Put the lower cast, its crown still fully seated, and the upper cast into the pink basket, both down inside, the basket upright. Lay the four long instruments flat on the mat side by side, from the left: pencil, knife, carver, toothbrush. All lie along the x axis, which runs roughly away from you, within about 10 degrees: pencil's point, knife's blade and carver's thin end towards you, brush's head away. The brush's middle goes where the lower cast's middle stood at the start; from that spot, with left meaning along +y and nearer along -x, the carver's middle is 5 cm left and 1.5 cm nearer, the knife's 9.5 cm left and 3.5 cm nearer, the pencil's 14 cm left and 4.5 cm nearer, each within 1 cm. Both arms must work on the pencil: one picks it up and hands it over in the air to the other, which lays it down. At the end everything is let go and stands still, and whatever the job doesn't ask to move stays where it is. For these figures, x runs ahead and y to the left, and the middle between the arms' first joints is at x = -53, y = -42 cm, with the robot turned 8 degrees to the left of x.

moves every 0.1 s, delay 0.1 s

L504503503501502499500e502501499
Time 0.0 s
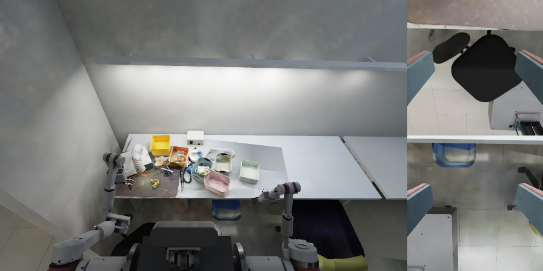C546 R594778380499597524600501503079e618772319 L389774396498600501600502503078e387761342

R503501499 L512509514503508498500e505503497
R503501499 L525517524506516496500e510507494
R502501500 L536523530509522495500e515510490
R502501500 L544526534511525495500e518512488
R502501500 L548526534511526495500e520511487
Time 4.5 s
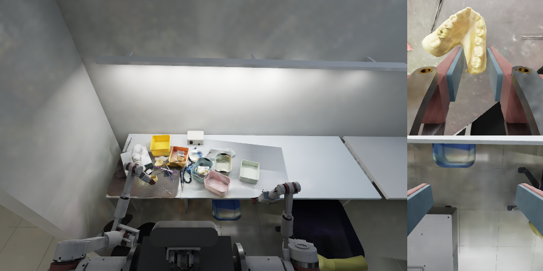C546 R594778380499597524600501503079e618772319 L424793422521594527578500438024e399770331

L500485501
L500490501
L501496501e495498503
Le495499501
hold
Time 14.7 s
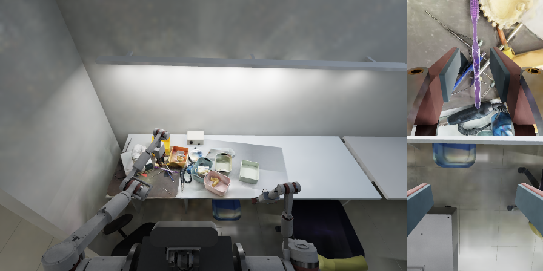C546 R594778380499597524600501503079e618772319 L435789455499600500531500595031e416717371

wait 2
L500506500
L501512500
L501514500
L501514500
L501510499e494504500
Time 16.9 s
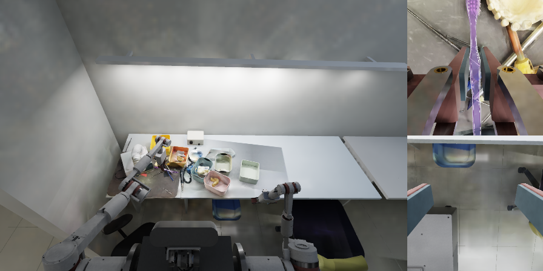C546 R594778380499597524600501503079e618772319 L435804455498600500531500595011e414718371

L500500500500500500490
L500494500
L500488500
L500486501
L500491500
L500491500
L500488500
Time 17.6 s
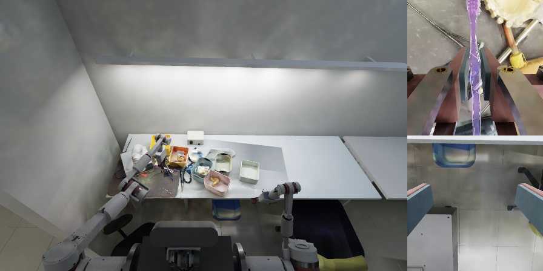C546 R594778380499597524600501503079e618772319 L436799455498600500531500595011e413718371

L500488501
L500494501
Le495500501
Le495501501
hold
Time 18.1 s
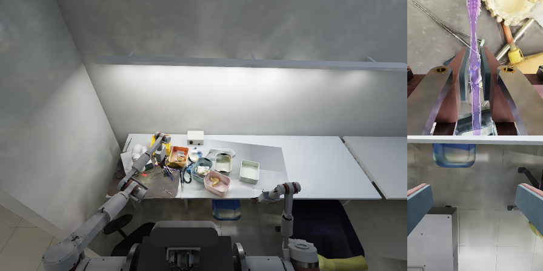C546 R594778380499597524600501503079e618772319 L436796455499600499531501595011e412718371

hold
hold
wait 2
L499500500500501500490e497504499
L497499500501506500490e493508498
L493498499502512500490e487515496
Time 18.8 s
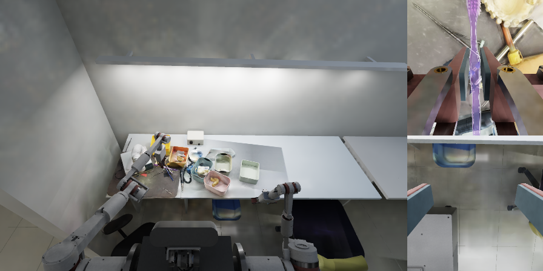C546 R594778380499597524600501503079e618772319 L435795455499600501532500595011e411719371

L490499497502518501490e482520494
L488500494503523502490e478523493
L487500489503527502490e474527490
L487501483502530502490e472529487
L488501479502532503490e472528486
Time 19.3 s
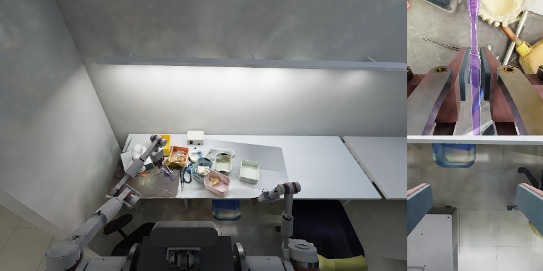C546 R594778380499597524600501503079e618772319 L430794452498600506568497574011e400729367

L489502473502533504490e470528483
L490503468501534505490e470527482
L491503465500533505490e472524481
L493503464500531504490e474522481
L494504465500528504490e476519482
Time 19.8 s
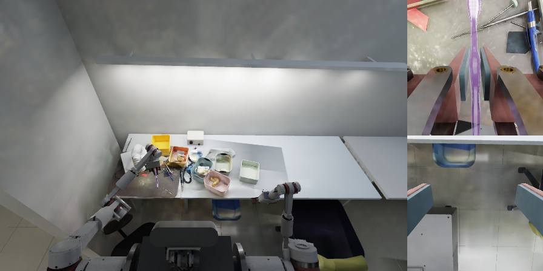C546 R594778380499597524600501503079e618772319 L426794437495599511598502520011e386742359

L495504468500523503490e480515484
L496502475499517502490e486511488
L498502485499510502490e492506493
L499501495500504501490e497502498
hold
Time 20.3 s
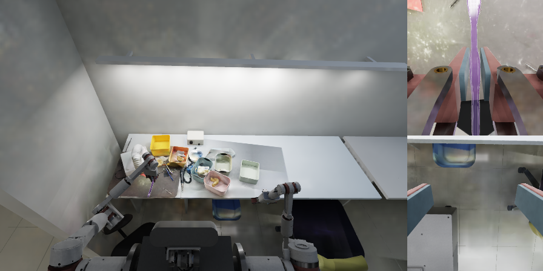C546 R594778380499597524600501503079e618772319 L424795425494599512599507488011e378749353

hold
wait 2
L500506499
L500512499
L500515498
L500512498
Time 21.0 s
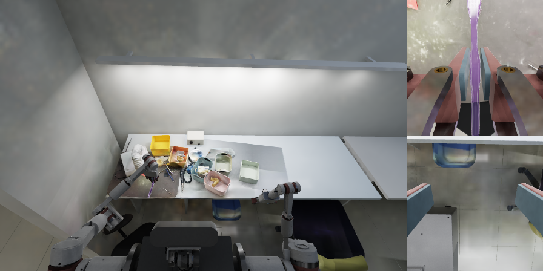C546 R594778380499597524600501503079e618772319 L424798424495599512599507487011e378750351

L500512499
L500513499
L500508499
L499508500
L499510500
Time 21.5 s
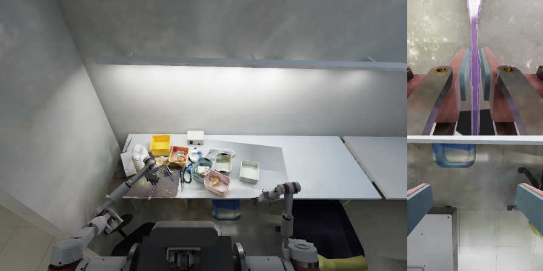C546 R594778380499597524600501503079e618772319 L424803424495599512599507487011e378752350

L500509499
L500504499500500500514
L500501500500500500514
L500500500500500500513
hold
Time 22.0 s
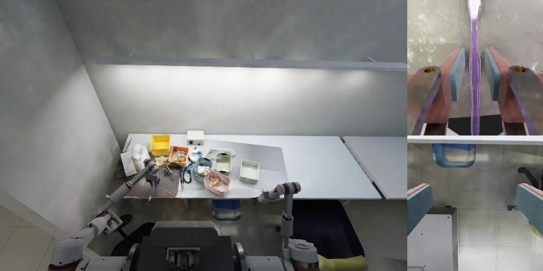C546 R594778380499597524600501503079e618772319 L424806424495599512599507488023e378753349

hold
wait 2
L500494500
L500488500
L501486501
L501489501
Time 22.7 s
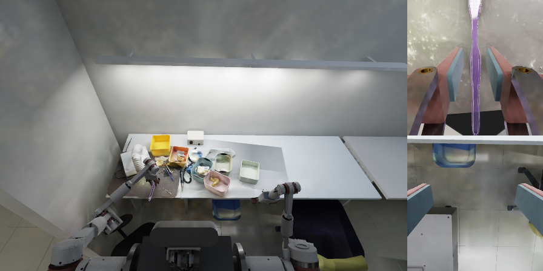C546 R594778380499597524600501503079e618772319 L424804423494599511599507487024e378752349

L500489500500500500506
L500487500500500500506
L500486501
L500492500
L500497500
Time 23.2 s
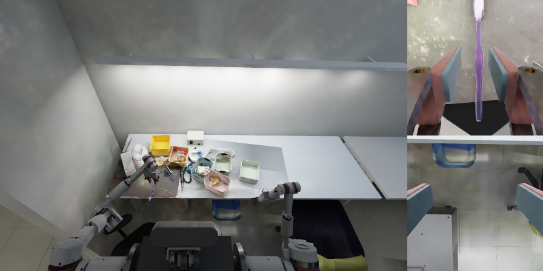C546 R594778380499597524600501503079e618772319 L423798423494599511599508487029e378750351

hold
hold
L504497502502496497500e503505497
L511487507507486490500e509516488
L512476511512475484500e516527478
L503472511513468480500e520532472
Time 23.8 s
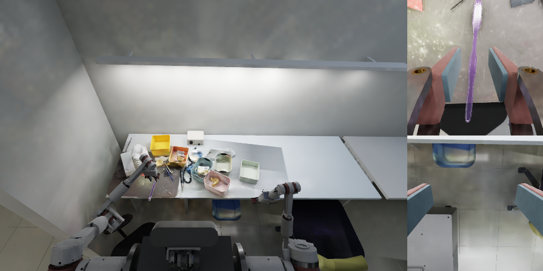C546 R594778380499597524600501503079e618772319 L425792426501598519600499503029e380753348

L492476507511469481500e519529471
L490485503506479487500e514519480
L495495500502492495500e506507492
hold
hold
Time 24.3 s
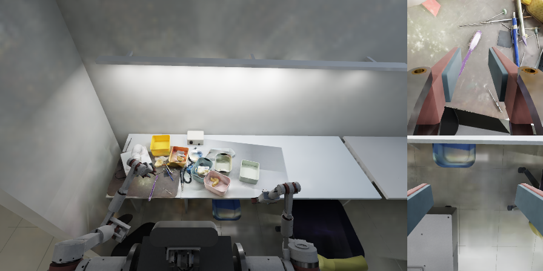C546 R594778380499597524600501503079e617772319 L423784429512593535590475536029e387764339

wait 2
R485501510501498502500e493500506
R446502536502492507500e476498523
R398500560504485511500e456493542
R363494567505480513500e442486551
R354489557505480511500e439479551
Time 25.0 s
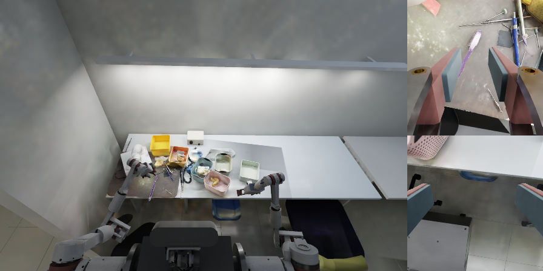C546 R564779397484595527598512518079e606770329 L423784429512593535590475537029e387764339

R372487539505484508500e448477542
R417490520503489504500e466483526
R467495506501495501500e486492511
R493499501
hold
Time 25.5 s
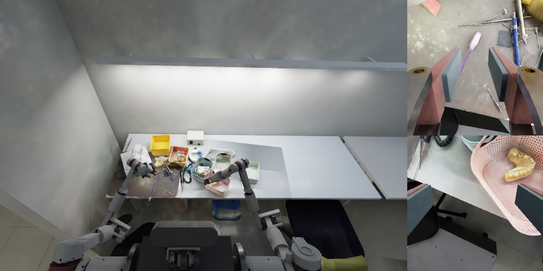C546 R520774411469591527590520538079e586762344 L423784429512593535590475537029e387764339

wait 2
R494500503e497499501
R476503509501498501500e490495506
R453505517502496502500e480490511
R435508522502494501500e471484516
R422511525504493500500e464479519
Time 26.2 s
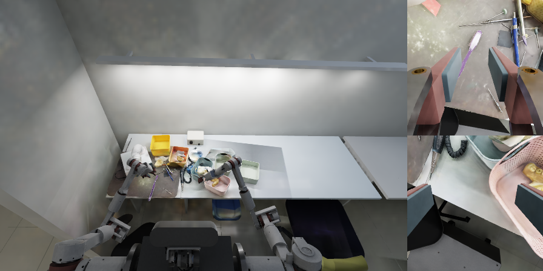C546 R506776416466590527588520542079e581759347 L423784429512593535590475537029e387764339

R416514526506493499500e460475519
R417518525507494498500e458472517
R424519525508494497500e458470515
R435517525509495496500e459470512
R447514525510496495500e463471509
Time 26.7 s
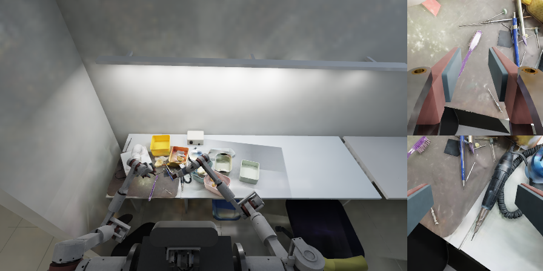C546 R465785430465587535584512553079e561746355 L423784429512593535590475537029e387764339

R461511523510497495500e469475506
R474506519508498496500e477481503
R485503511505499498500e486488502
R494501504e495495501
hold
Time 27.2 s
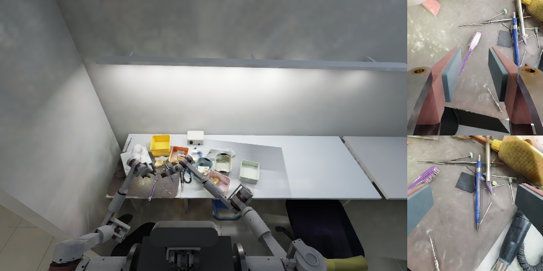C546 R449789439468583545582500558079e549737358 L423784429512593535590475537029e387764339

hold
hold
hold
R501506499500500500469
R502511499500501500469
R502514499500501500477
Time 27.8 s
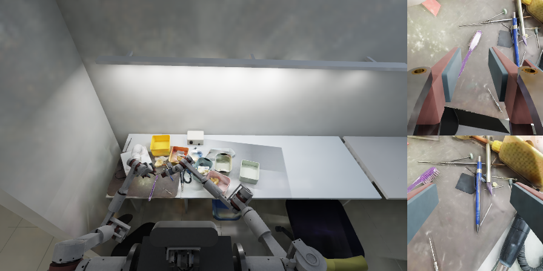C546 R449790439468583546582500558062e549737357 L423784429512593535590475537029e387764339

R502515499500501500495
R502513499e495509491
R502512499499501500475e494509490
R501514498499501500475
R500515499500500500483
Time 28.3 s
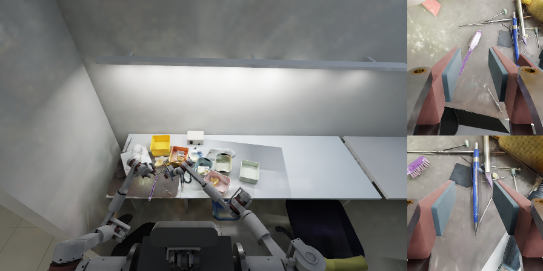C546 R450797440469583546583500556031e548741354 L423784429512593535590475537029e387764339

R501515499
R502514499
R501514499
R500514499
R500513500
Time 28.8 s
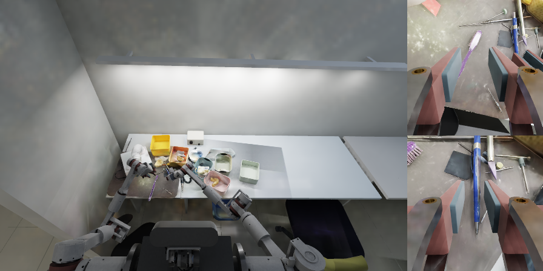C546 R450804439469583546583500556021e547743352 L423784429512593535590475537029e387764339

R500508500500500499479
R500503499500500499479e496503496
R500500499500500500488e498503496
R500500499500500501495
R501501500500500500495
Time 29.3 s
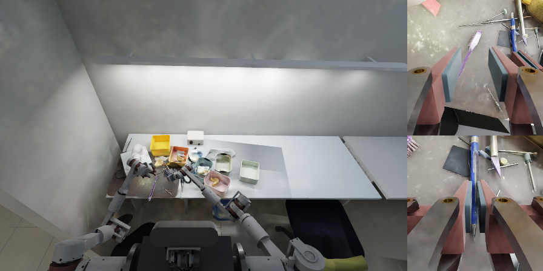C546 R450806439469583547583500556006e546744351 L423784429512593535590475537029e387764339

R501501500500500500495
R500493500
R500488500
R500486501
R500485501
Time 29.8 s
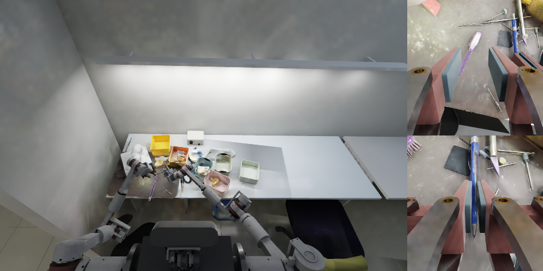C546 R450805439469583546583500556006e547744351 L423784429512593535590475537029e387764339

R500488501
R500488501
R500487500
R500485501
R500486501
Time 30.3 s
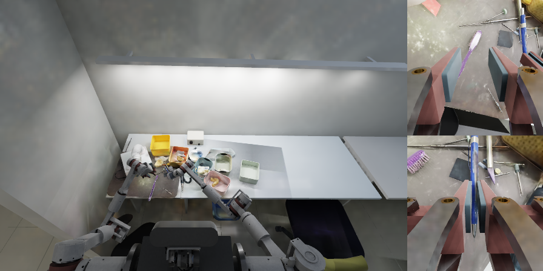C546 R450798439469583546583500556006e547743352 L423784429512593535590475537029e387764339

R500492501e496500498
R500497501e496502497
hold
hold
hold
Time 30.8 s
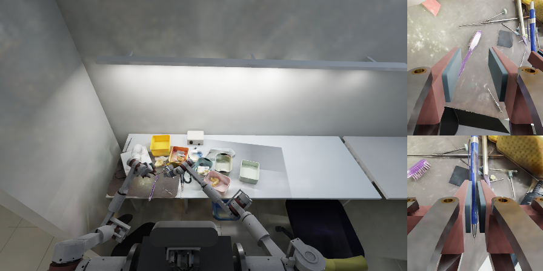C546 R450794440469583547583500555006e546743352 L423784429512593535590475537029e387764339

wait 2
R486501488496503506495e496504495
R455500463486509521495e489512484
R435495446478514531495e484518475
R448493456481511525495e486514478
R477496480492504510495e494506490
R496499495
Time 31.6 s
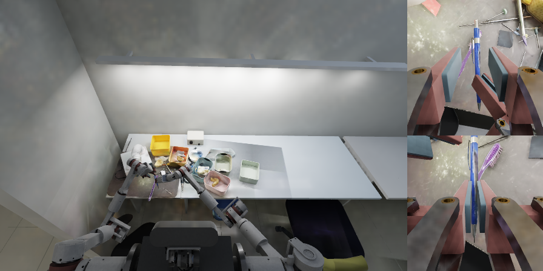C546 R429793421447579532583541537006e541748345 L423784429512593535590475537029e387764339

hold
hold
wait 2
L500504501
L501508501
L501509500
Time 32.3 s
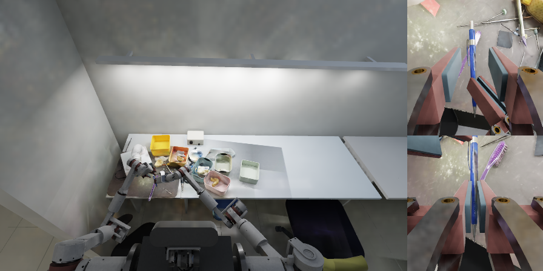C546 R429793421446578532583542536006e541748344 L423785429512593535589474537029e387764338

L500508500500499500500
L500507500
L500507500
L500505500
L500504501
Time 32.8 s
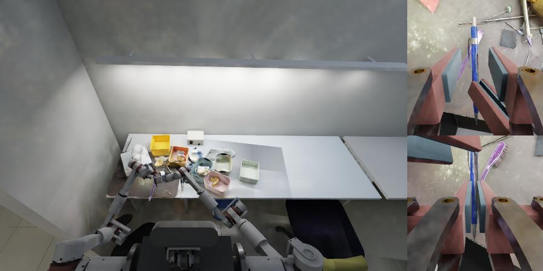C546 R429792421446578532583542536006e541748344 L423788429512593535589474537029e387766336

L501504501
L501504501
L500504501
L500504501
L500504501
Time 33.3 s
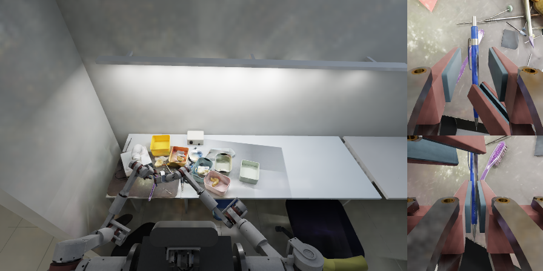C546 R429792421446578532583542536006e541748344 L424790430512593535589474538029e387766336

L500503501
L500502501
L500502501
L501502500
L501502500
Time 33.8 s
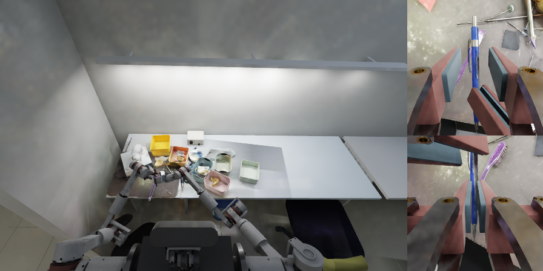C546 R429792421446578532583542536006e541748344 L424792431512593535589474538029e387766336

L500502501
L500503501
L500503501
L500502501
L500502501
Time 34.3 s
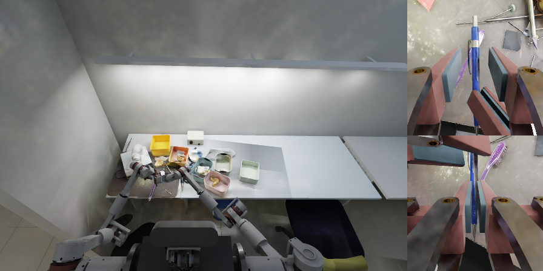C546 R429792421446578532583542536006e541748344 L424793431512593535589474538029e387766335

L501503500
L501502500
L500501500500500500471
L500500500500500500471
L500500500500500500482
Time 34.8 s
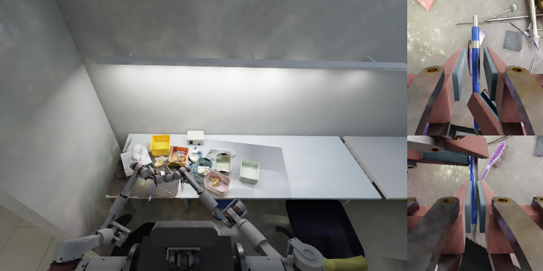C546 R429792421446578532583542536006e541748344 L424794431512593535589474538012e387767335

L500500500500500500494
L500500500500500500494
L500500500500500500494
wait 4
R500500501500500500519
R500501501500500500519
R500500500500501500516
hold
